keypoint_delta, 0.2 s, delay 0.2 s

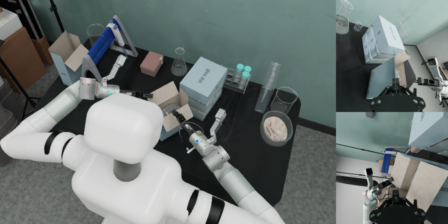R 27 1021 671, -55 9 83, 27 96 8, 0. L -73 1032 761, 91 38 16, 39 -71 -58, 1. Camera 1255, 0 83 55, 100 0 0

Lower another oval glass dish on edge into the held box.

R506459501478533479488529483 L500500500498503503501497498
